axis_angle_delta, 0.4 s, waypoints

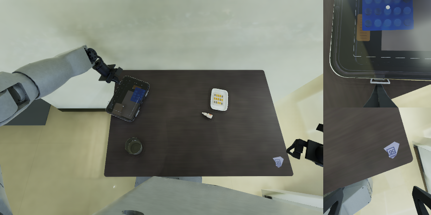R 279 -448 205, 9 -2 -100, -25 -97 0, 89. L 577 367 50, -10 -48 -87, -98 21 0, 0. Base. Head 8 69. Camera 153 67 826, 37 5 -93, 13 -99 0

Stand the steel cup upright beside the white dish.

right position: 0.1 -0.1 0.0; rotation: -0.77 -0.57 0.29 0.1
left position: -1.7 1.3 2.0; rotation: -0.63 -0.62 -0.46 0.2
base: 0.0 0.0 0.0
